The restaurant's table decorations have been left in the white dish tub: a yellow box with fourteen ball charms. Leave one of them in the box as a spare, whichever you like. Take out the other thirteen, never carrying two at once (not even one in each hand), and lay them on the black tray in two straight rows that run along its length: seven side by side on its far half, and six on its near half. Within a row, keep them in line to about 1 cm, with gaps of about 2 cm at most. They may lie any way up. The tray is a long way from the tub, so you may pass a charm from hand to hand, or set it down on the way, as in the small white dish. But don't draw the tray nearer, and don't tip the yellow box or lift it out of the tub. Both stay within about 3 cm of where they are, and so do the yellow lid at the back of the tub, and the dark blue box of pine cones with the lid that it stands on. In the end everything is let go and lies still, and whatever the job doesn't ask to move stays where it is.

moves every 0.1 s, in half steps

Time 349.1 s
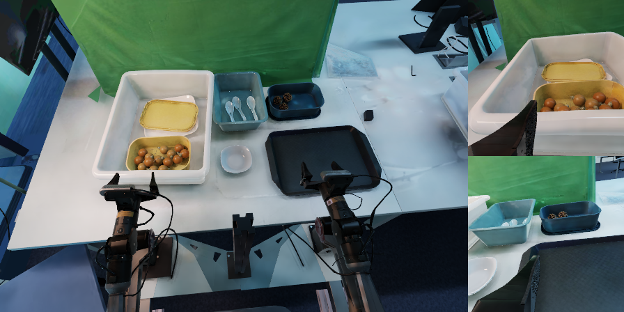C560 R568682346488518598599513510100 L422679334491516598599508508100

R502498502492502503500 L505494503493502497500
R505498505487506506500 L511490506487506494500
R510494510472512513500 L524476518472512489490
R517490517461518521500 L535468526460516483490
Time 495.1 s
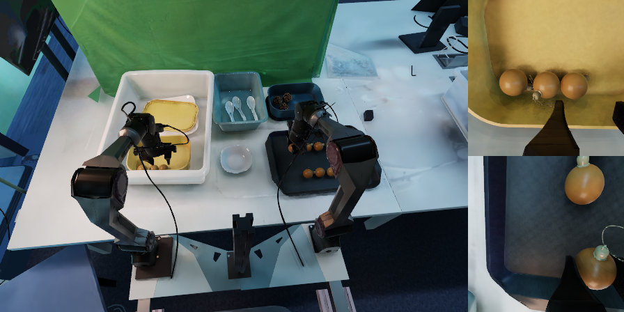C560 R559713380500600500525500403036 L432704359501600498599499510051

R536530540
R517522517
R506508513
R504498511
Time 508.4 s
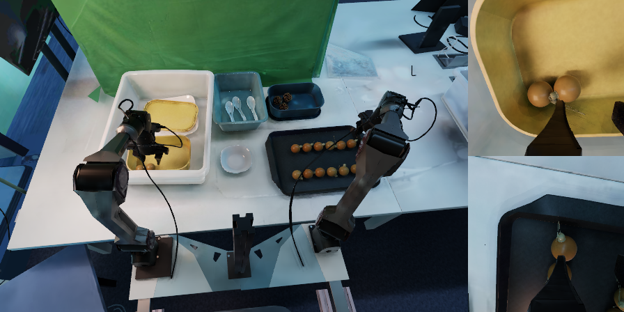C560 R627706386503600507526506404052 L422705361491599495599508492049

hold
hold
L486514503493524497500
L474530503485546497500
L469554500481556495500
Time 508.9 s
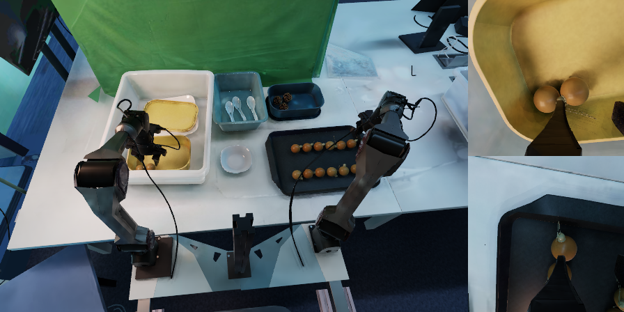C560 R627706386503600507526506404052 L420708361491599491598506479049

L473568495481556495500
L481564497489538496500
L489556496496520499500
L497536496500508500477
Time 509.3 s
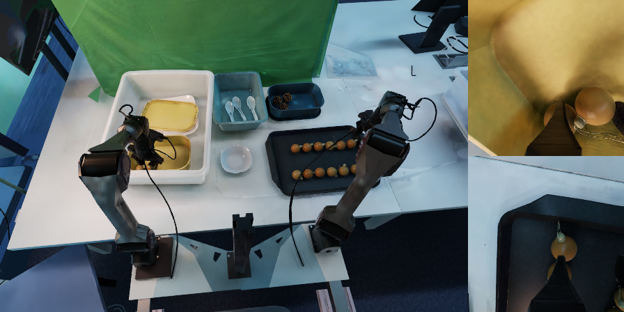C560 R627706386503600507526506404052 L416717360491598485592502460043

L500518498502504500477
L502508500502502500490
L502508498502502500492
L501508496500502500492
L501508496500502500492
L501506496
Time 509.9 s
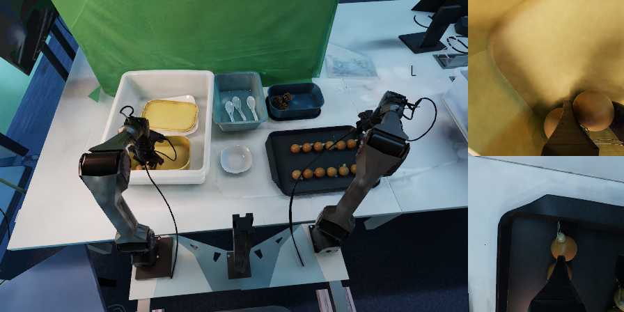C560 R627706386503600507526506404052 L416718360491599486592503460036

L501506496
L502488498
L504468501
L511426506512504498490
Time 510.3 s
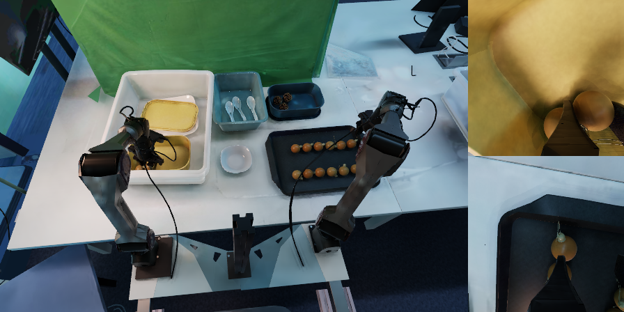C560 R627706386503600507526506404052 L416717360491599486591503460036

L517382517526506497490
L544358529541518488490
L569354534545530479490
L594368536544536472490
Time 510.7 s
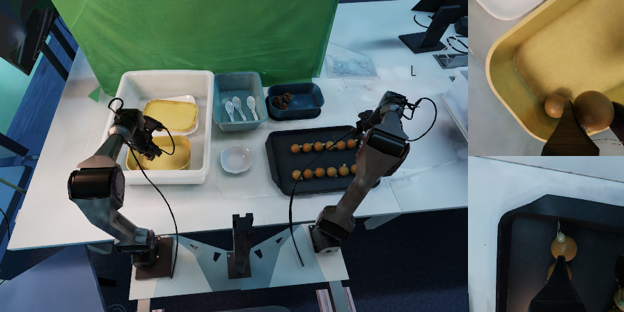C560 R627706386503600507526506404052 L422698364496600507587507451036

L606378535539538470490
L590404526530530476490
L571424520523522482490
L542450508514512487490
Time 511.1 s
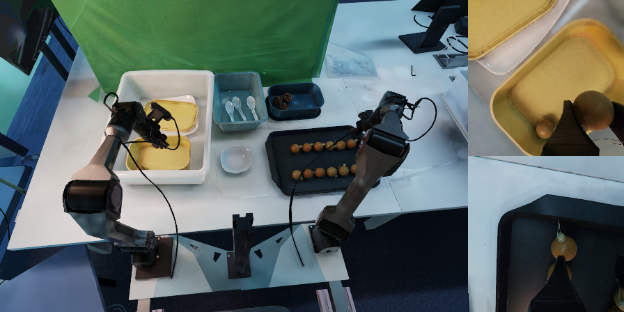C560 R627706386503600507526506404052 L434686369510597522579506439036

L525466504509508492490
L516472501505504495490
L514474499
L512476500
